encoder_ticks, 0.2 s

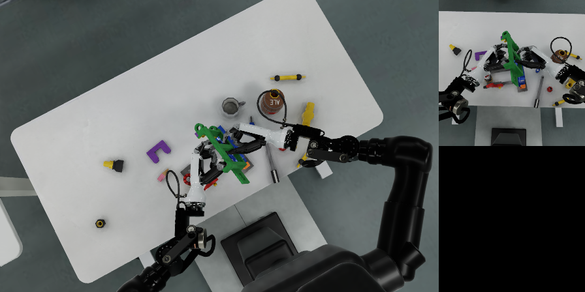R joints 75 -39 -8 93 -5 -8 17, 432 -19 272, 2 92 39, 95 11 -30, 16, tips -66 137 177, -68 169 195, -65 125 143, -84 131 131, -103 137 120. L joints -71 35 3 -104 -14 36 -30, 438 -11 304, 21 -89 40, 96 11 -26, 28, tips 39 113 195, 41 174 210, 45 124 155, 66 127 146, 87 134 139. Camera 343 54 1395, 9 -5 -99, -48 -88 0
2906,1604,1962,3103,1988,1957,2240,16,-66,137,177,-68,169,195,-65,125,143,-84,131,131,-103,137,120,1240,2441,2086,860,1894,2452,1712,28,39,113,195,41,174,210,45,124,155,66,127,146,87,134,139

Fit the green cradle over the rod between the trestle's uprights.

2906,1604,1962,3103,1988,1958,2239,0,-66,137,177,-68,169,195,-65,125,143,-84,131,131,-103,137,120,1252,2436,2072,863,1896,2450,1716,0,39,117,194,42,167,209,45,124,155,66,127,146,87,134,139
